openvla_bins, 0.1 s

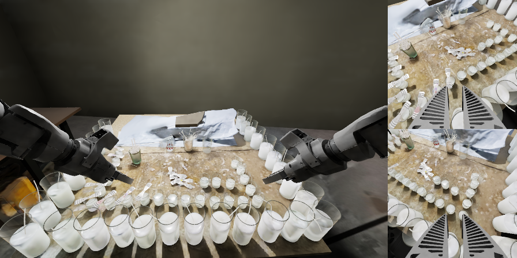R 278 181 571, -26 53 80, 86 -25 45, 32. L -244 180 564, 24 53 81, 87 25 -42, 32. Base. Camera 677, 1 -86 -50

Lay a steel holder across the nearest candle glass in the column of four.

128 128 128 128 128 128 70 128 128 128 128 128 128 70 132 128 128
